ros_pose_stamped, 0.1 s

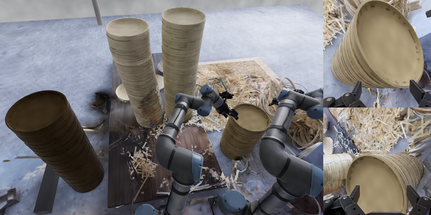R 431 -650 418, 42 35 -84, -58 -60 -54, 87. L 460 -400 348, -26 -66 -71, -74 -34 58, 88. Camera -244 202 1320, 67 -11 -74, -16 -99 0
right_pose: {position: {x: 0.4310, y: -0.6501, z: 0.4181}, orientation: {x: -0.886, y: 0.366, z: -0.131, w: 0.253}}
right_gripper: {position: 0.0874}
left_pose: {position: {x: 0.4595, y: -0.4000, z: 0.3484}, orientation: {x: 0.818, y: -0.431, z: 0.042, w: 0.379}}
left_gripper: {position: 0.0875}

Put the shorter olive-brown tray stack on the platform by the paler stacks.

right_pose: {position: {x: 0.4310, y: -0.6502, z: 0.4180}, orientation: {x: -0.886, y: 0.366, z: -0.132, w: 0.253}}
left_pose: {position: {x: 0.4593, y: -0.4016, z: 0.3474}, orientation: {x: 0.818, y: -0.431, z: 0.042, w: 0.379}}
